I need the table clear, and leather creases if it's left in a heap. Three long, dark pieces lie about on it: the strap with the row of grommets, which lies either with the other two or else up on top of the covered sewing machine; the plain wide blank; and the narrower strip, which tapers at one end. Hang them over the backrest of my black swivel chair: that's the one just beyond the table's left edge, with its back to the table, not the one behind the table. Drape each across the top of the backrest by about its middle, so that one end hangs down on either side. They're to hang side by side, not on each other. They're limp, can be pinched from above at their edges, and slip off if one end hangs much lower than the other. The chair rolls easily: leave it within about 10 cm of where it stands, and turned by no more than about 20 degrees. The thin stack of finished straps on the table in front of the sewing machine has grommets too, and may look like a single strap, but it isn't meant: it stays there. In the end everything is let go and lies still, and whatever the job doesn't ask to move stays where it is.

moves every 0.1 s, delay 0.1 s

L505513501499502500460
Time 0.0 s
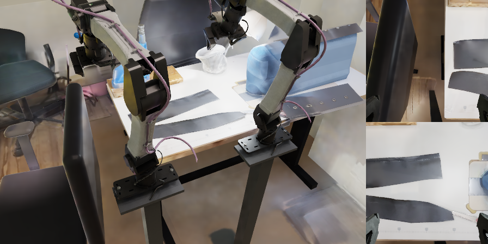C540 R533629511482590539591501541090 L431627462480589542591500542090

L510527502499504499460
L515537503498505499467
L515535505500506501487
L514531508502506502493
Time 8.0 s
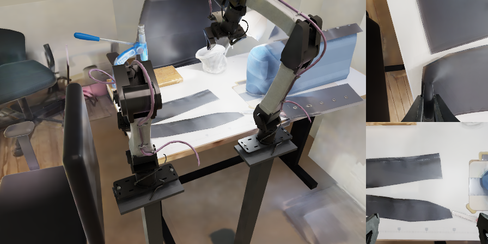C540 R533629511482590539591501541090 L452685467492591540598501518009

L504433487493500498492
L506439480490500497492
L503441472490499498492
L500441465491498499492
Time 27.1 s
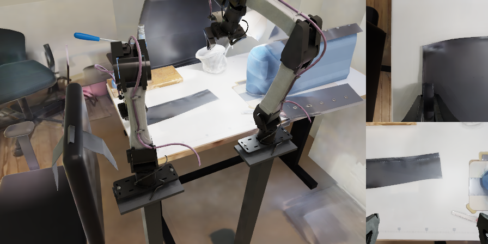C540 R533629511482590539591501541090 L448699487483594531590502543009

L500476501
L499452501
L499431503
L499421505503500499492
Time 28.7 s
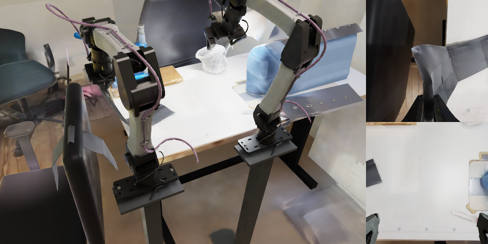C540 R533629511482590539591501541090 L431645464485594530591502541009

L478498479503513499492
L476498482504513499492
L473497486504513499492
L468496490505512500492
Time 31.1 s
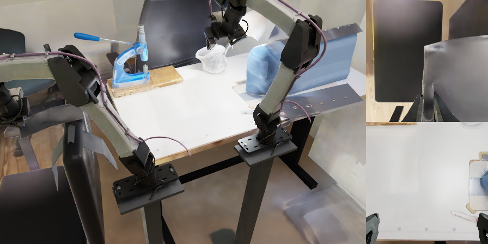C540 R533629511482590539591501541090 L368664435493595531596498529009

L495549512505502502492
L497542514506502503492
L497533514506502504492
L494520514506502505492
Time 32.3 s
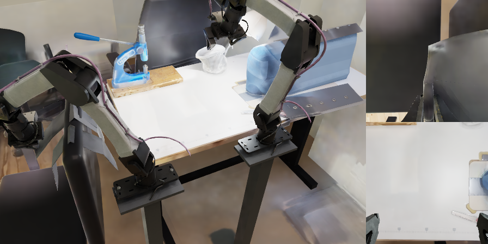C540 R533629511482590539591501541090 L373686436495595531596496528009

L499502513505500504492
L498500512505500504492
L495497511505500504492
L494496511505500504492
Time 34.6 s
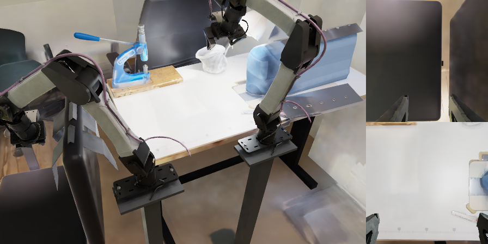C540 R533629511482590539591501541090 L373687439491593536596498528037

hold
L498500500
L497500500
L497500500
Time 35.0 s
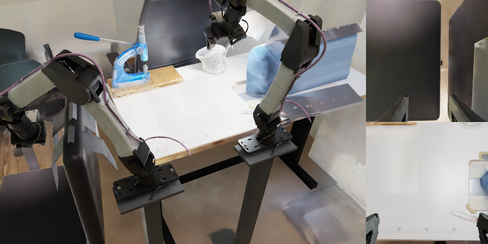C540 R533629511482590539591501541090 L373687439492593536596498527037

L497500499
L499501499
L499502499
L500502499
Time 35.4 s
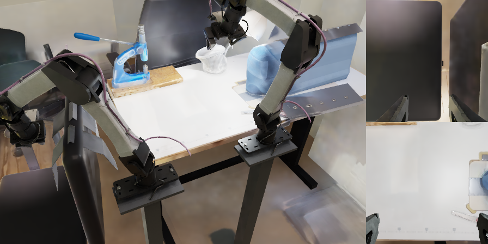C540 R533629511482590539591501541090 L372686440491593536596499528037

hold
hold
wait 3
R508497496503501501460 L501486501
R516493491506502502460 L501472503
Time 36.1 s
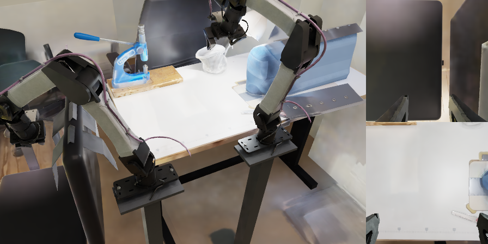C540 R533629510482590539591501541072 L372686439491593535596499528037

R523490487509503504466 L500458504
R526486486511504504487 L501451506
R527485488512505504493 L505447506
R526488491512506503500 L509446505
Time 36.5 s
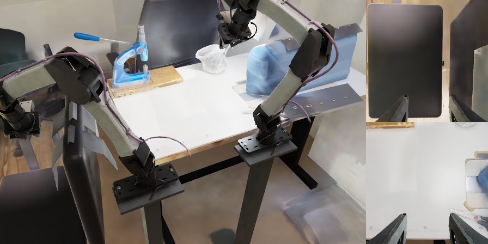C540 R539626505479586546592502539038 L370676441491593535596499528037

R526490492511506502500 L513448507
R527490493511506502500 L517450510501499499500
R527489494511505502500 L519452512
R529489495511505502500 L523454516
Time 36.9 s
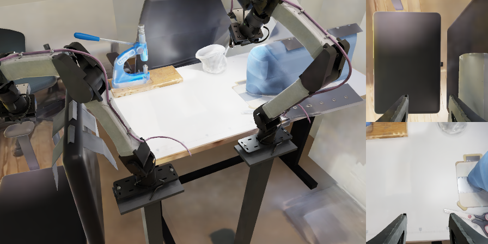C540 R547623501478580555594502535038 L371661444490593536596499527037

R530490496511504501500 L524456519
R526491498510503501500 L524462518501499499500
R526492500509501501500 L526466520502499500500
R528490502510499502500 L527468522
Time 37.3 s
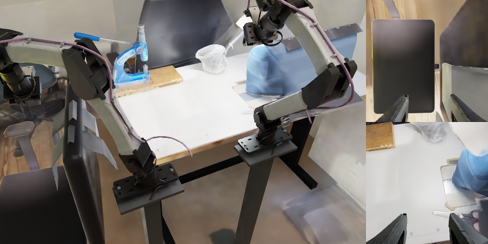C540 R559619498482573566597501526038 L377650451491593537596499527037

R518493504508496501500 L522475517
R515492505508492501500 L522475520502498501500
R513491508509487501500 L522477521503497502500
R524491513509491501500 L526476525503497502500
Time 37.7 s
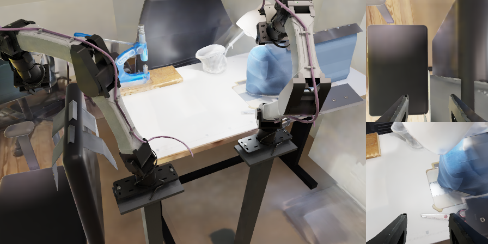C540 R573617499489568573599501514038 L384643459492592537596498527037

R522492515509488501500 L528474529504498503500
R516492516509483501500 L528475529504498502500
R517489517510484501500 L526477527503497502500
R519487518511486500500 L516483517502497502500
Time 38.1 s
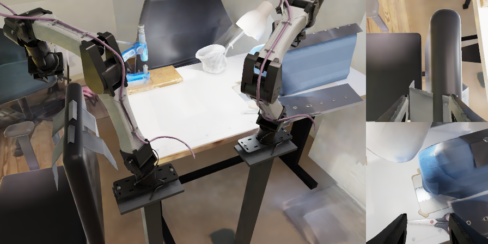C540 R586618504489565575599503513038 L394637470492591540597498525037

R520488520511487500500 L508486507502497502500
R521490522510488500500 L501489499502497502500
R523491524510490500500 L498490496502497503500
R522492526509490499500 L498490497502498503500
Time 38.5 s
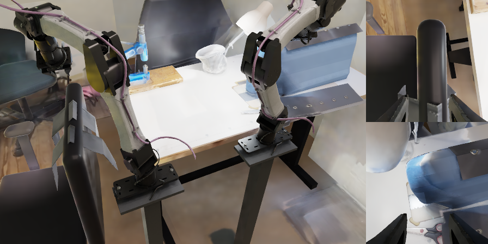C540 R594618509482562576598504519038 L397637473492591540597497526037

R519492525509491498500 L498490497502498503500
R515490521508492498500 L498491497502499503500
R508490514507494498500 L498494498
R506491512507495499500 L497497500
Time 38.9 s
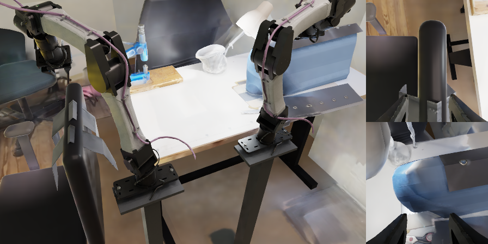C540 R602619517477560577597504525038 L397634472490591541596498527037

R505493511506495500500 L498500501
R505494512505495500500 L498501502
R506494512505496501500 L498501502
R504494510505496500500 L498501501
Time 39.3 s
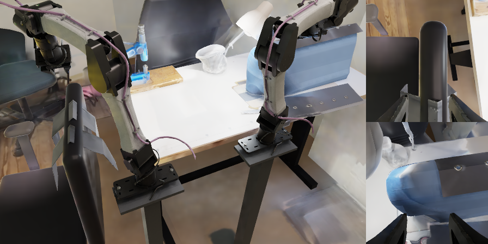C540 R605619519476559577596503527038 L397634472489590541596499527037

R503493510505496500500 L499501501
R502493510505495500500
R502493510504496501500
R500493507504496501500
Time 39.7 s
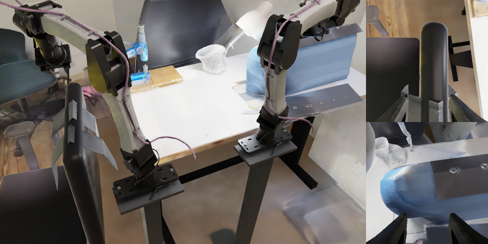C540 R607620521475559577596503529038 L397634472489590542596499527037

R498492505504497501500
R497492503504497501500
R497492503504497501500
R497492503504497501500
R496493503504497501500
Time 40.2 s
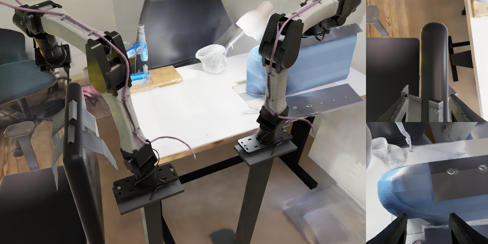C540 R608619522475558577596502529038 L397634472489590542596499527037

R496495502503497501500
R497497501
R499498501
hold
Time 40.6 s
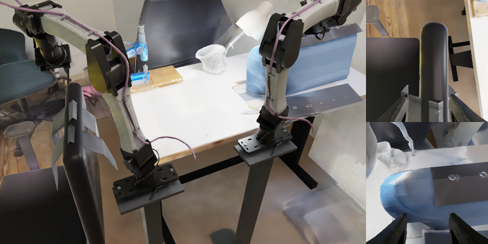C540 R607618523473556579595501532038 L397634472489590542596499527037

hold
hold
hold
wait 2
R498506512499498500500
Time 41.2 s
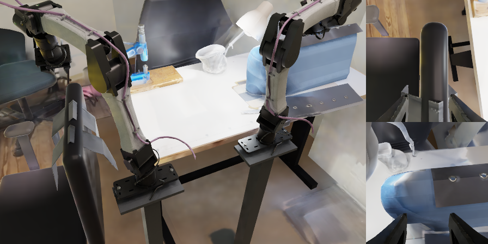C540 R607618523472555579595502532038 L397634472489590542596499527037

R497510526498496500500
R496515537498495500500
R499519542498496499500
R502518539
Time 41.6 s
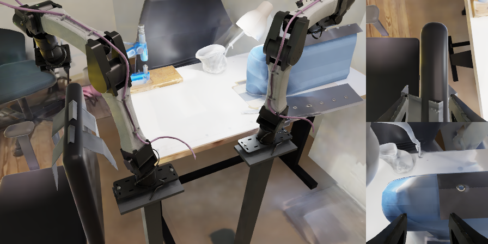C540 R603621532464556575591504540038 L397634472489590542596499527037

R503517534499501497500
R504517529499502498500
R505514520499503498500
R505515516498503499500
